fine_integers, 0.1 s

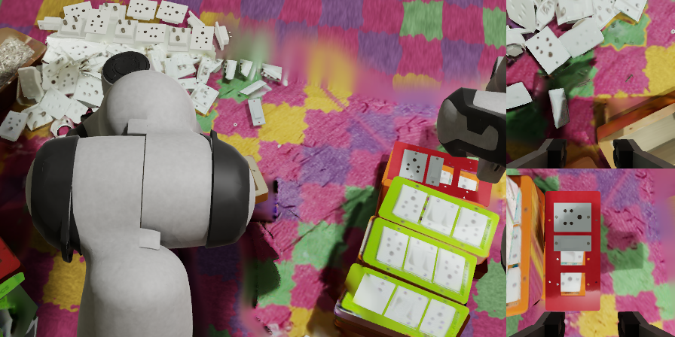R 624 -252 165, -1 0 -100, 99 -11 -1, 39. L 534 333 111, -1 0 -100, 3 -100 0, 35. Camera -14 59 1318, 41 6 -91, 15 -99 0
62378,-25248,16459,-23374,-20955,108,3918,53385,33308,11115,-31374,-522,200,3540

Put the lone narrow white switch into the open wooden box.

62344,-25152,16633,-23403,-20992,22,3977,54629,37515,8332,-31292,-2749,46,3789
